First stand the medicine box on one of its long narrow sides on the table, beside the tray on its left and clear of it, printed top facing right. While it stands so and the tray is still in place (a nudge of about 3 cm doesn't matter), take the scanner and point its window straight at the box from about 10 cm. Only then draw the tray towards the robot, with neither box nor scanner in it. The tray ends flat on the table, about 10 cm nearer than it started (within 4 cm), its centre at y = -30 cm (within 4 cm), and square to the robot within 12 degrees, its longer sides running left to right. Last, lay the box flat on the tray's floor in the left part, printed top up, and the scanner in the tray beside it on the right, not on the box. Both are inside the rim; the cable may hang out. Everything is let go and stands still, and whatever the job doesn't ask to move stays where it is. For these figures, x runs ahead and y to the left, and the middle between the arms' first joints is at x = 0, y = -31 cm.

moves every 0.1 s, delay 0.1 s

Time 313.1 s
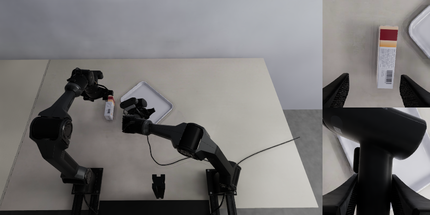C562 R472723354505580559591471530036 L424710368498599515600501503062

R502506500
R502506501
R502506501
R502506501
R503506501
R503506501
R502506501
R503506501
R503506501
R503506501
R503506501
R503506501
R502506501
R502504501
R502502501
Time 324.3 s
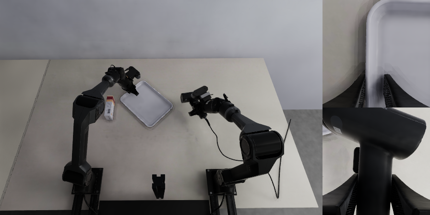C562 R543720364474585546587500549036 L457742402521595521572500431022

L500505498499500500495
L501506498499501500495
L500504495499499500495
L500501492500498500505
L499501483499493500500
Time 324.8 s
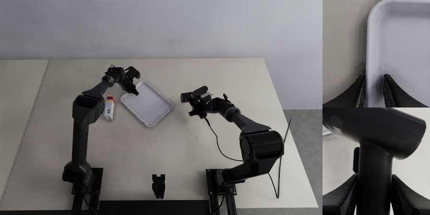C562 R543720364474585546587500549036 L456742402521595521573499432021

L498500476499488500500
L499500468500484500500
L501500463501482501500
L502500460501480501500
L502501460501480501500
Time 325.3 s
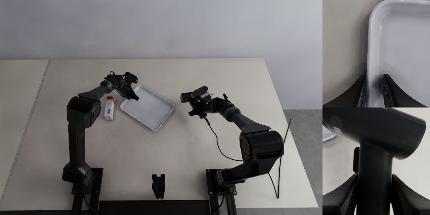C562 R543720364474585546587500549036 L455741390516596524585499448019

L503501459501480501505
L504501458501479500500
L505501457501479500500
L506500457501479500500
L507501457500480501500
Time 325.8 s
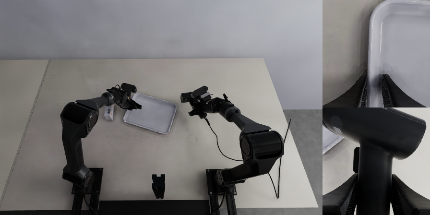C562 R543720364474585546587500549036 L456741373507596529597500475018

L507501457500480501505
L506502462500482501500
L505502467500484500500
L503503477500489500500
L501503484499493500505
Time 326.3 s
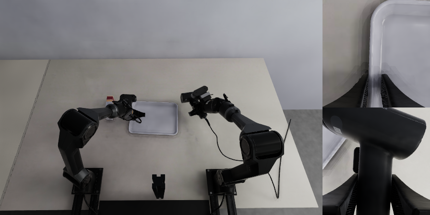C562 R543720364474585546587500549036 L459740359499595530600501499015

L500503490499497501500
L499503493
L498503494499499501530
L498503494499499501530
L498503495499500501519
